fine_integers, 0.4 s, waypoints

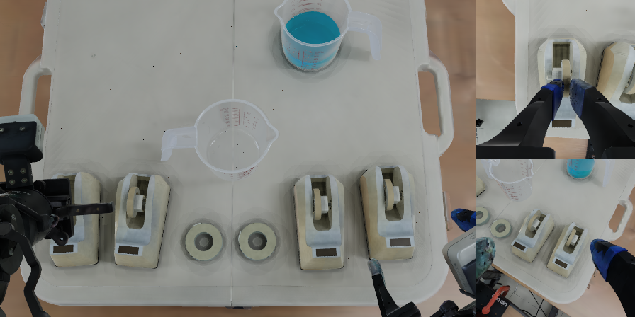R 238 -161 193, 73 40 -56, 50 -87 2, 85. L 304 216 90, 41 2 -91, 6 -100 1, 7. Camera 157 -10 733, 29 3 -96, 0 -100 -3
23776,-16061,19290,-24995,-6784,-13457,8453,30402,21571,9000,-30651,-950,-6522,651

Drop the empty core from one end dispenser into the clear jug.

26668,-14438,20708,-25781,-7336,-11549,7533,30964,19272,13765,-28911,1351,-7384,0
